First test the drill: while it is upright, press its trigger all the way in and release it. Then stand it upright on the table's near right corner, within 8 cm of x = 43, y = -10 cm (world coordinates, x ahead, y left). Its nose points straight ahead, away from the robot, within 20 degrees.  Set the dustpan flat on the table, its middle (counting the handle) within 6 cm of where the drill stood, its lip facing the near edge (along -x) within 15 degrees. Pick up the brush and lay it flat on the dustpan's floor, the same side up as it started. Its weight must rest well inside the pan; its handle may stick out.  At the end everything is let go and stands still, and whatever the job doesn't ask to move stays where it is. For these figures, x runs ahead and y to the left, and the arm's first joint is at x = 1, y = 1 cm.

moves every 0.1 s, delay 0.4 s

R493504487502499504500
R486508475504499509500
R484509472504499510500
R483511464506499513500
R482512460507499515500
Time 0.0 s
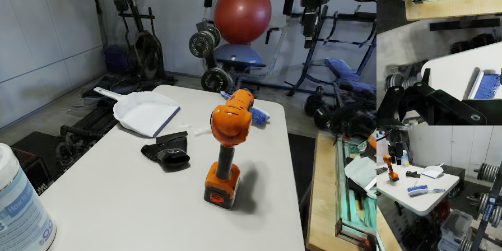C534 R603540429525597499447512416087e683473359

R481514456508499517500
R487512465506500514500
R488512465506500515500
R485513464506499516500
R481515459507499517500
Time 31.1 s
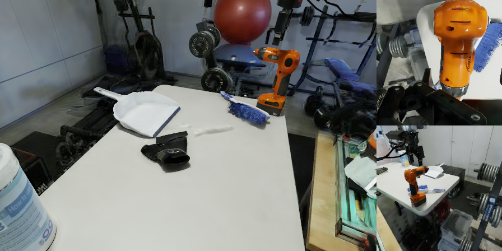C534 R583542450498600503451502413087e663470357

R456517506493501502500
R450516506494501503500
R459514504495502503500
R458515504494502502500
R456515504494502503500
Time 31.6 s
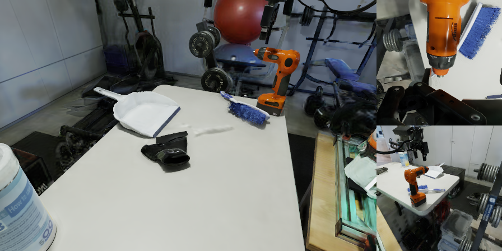C534 R570541451498600501453499412087e657468366

R450516505494501503500
R459515504495501502500
R458516505494501502500
R456517506495501502500
R451518508495501502500
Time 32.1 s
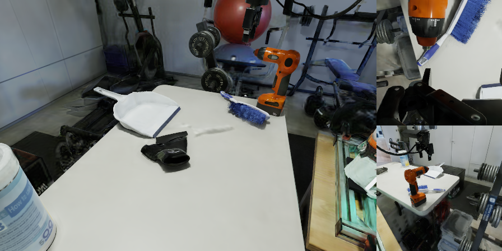C534 R556544453495600498454496411087e651468375

R461516506495502501500
R460518508496501501500
R458518509496501501500
R453519510496501501500
R462518508497501500500
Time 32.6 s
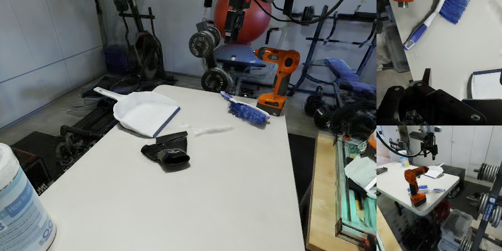C534 R541547454491599495455491411087e643470386

R460520509496501501500
R458521509496501501500
R453522510496501502500
R462520509497501501500
R461522509496500501500
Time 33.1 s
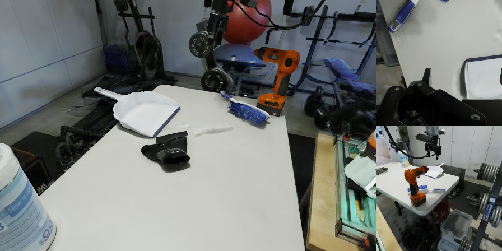C534 R527551455489599491456487411087e635474395

R459523509496500501500
R454525509495500502500
R463523507496501501500
R462526507495500501500
R461528508495500502500
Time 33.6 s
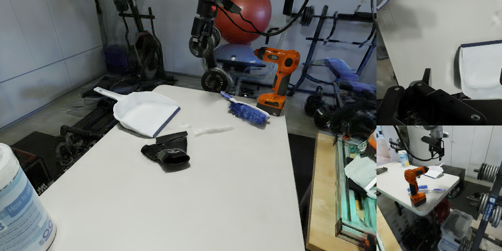C534 R513555458485598489458483411087e627481404

R457531508494500503500
R466528506495500502500
R469534506494499503500
R473537505493498504500
R475538505493497505500
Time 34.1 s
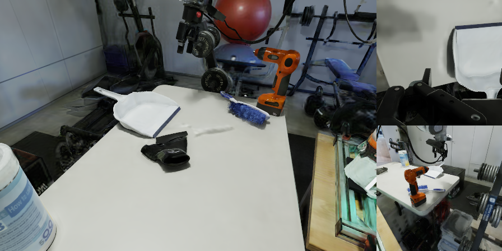C534 R499560459481597485461478411087e618490411

R477537504493497505500
R482530502493497505500
R485526500493498505500
R488522499493498504500
R490520498494498504500
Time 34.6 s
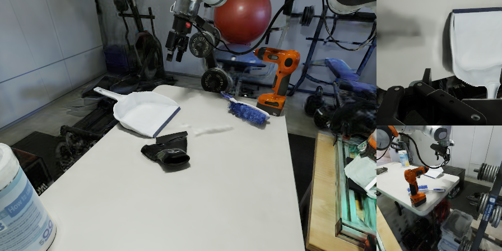C534 R489569461477595480464472411087e611499417

R492519498494498504500
R493519498494498504500
R494519498494498503500
R495519499494498503500
R495518499494499503500
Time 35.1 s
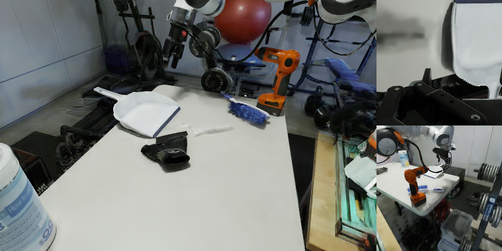C534 R485575462473593476467468411087e608505420

R496515498495499503500
R497513498495499502500
R499511497496499502500
R499510497496500501500
R500510497496500501500
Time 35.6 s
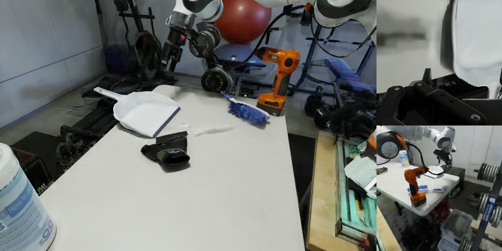C534 R483579463471592474469465412087e607508421

R500510497496500501500
R501510498496499501500
R501507499
R501504499
hold
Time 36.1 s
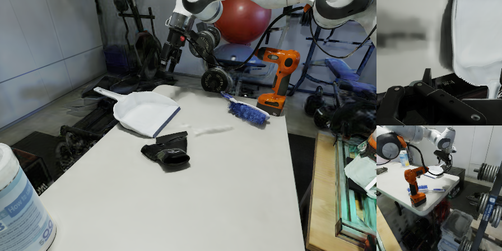C534 R482580462470591472469463412087e607509422

R499498499
R500498499
hold
hold
hold
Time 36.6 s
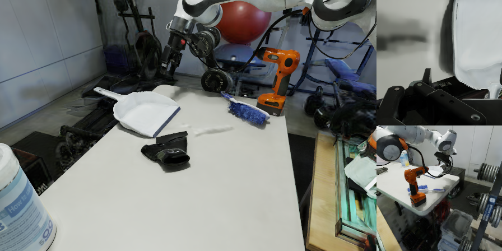C534 R482582462470590469470460413087e607510423

R494512498499500500466
R487525496498500500466
R485529495497500501470
R480537493497499501460
R479537492498499501470
R479535492498499501480
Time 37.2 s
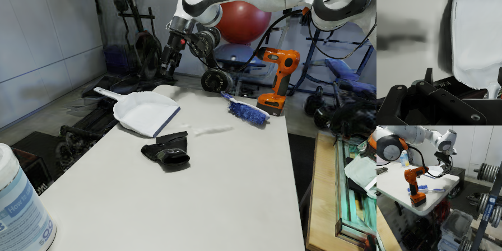C534 R482583462470590469471460413078e606511423

R480530493499500501491
R484522496
R487518497
R489515497
R491514497
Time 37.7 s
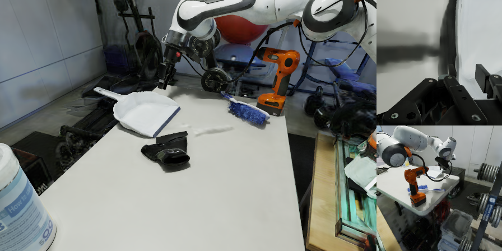C534 R478595458470589465472456415032e602518424

R492513497
R493513498
R493513498
R494513498
R494512499
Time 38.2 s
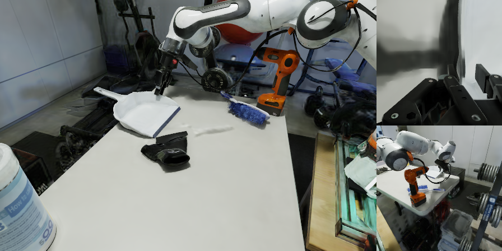C534 R474600457469588464472455415032e600523424

R495510500
R496507501
R497506501
R497505502
R498505502
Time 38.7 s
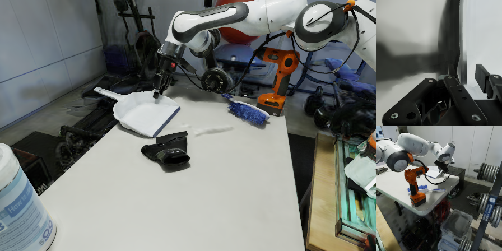C534 R473603455469588464472455415032e599525424

R499504502
R500503501
R501501502
hold
hold
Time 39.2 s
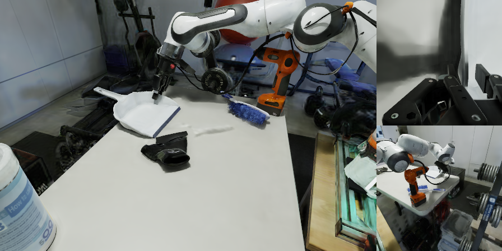C534 R472604455469588464472455415032e598526423

hold
hold
hold
hold
R501500499499500500467
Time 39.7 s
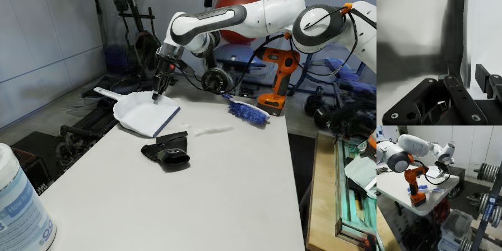C534 R472605456469588465472457414032e598527423

R501500499499500500467
R501500499499500500471
R501500499499500500482
R501500499499500500492
R501500499499500500492
R501500499499500500492
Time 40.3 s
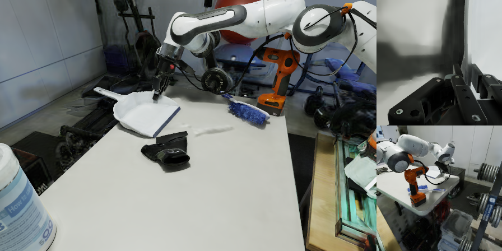C534 R472605456469589465472457414013e598527423

hold
R501483499
R501466498
R506445495
R512428492
R516428490
R520435488
R518459488
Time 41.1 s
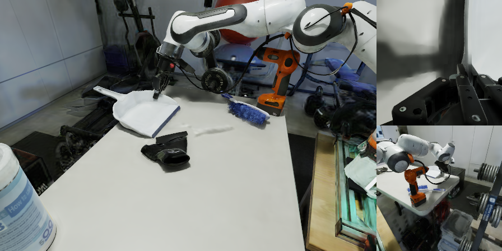C534 R472602456469588465472456415008e598526423

R515478488
R512491489
R509496490
R507494491
R506492493
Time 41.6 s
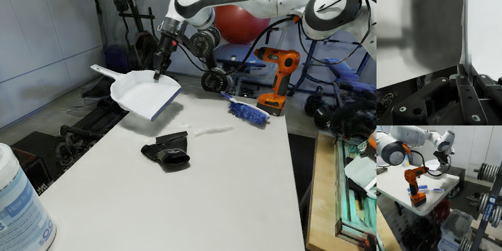C534 R474582456468589467472457414007e601516421

R505490494
R504492496
R503495497
hold
hold
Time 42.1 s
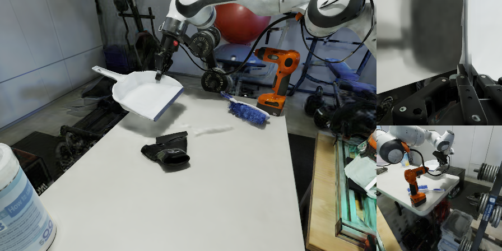C534 R475581454469589465471457415007e603514421

R498503501
R497502502
R497501502
R497501502
R497501502
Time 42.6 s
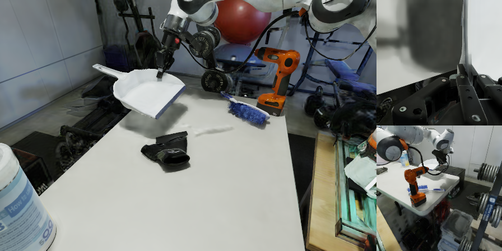C534 R477579453470588465471456415007e604511421

R497501502
R497501502
R496501502
R506501490
R516501478
